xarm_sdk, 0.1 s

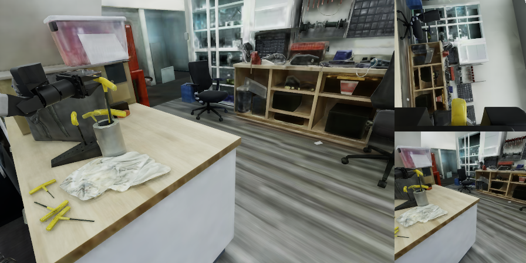R 669 -5 330, 99 11 9, -8 -10 99, 19. Camera 186 -645 442, 80 41 -44, 43 -90 -7
arm.set_servo_cartesian([669.4, -4.6, 329.7, 84.8, -5.2, 96.7])
arm.set_gripper_position(222)

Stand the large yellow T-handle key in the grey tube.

arm.set_servo_cartesian([675.1, -1.9, 293.7, 87.9, -5.8, 96.8])
arm.set_gripper_position(0)
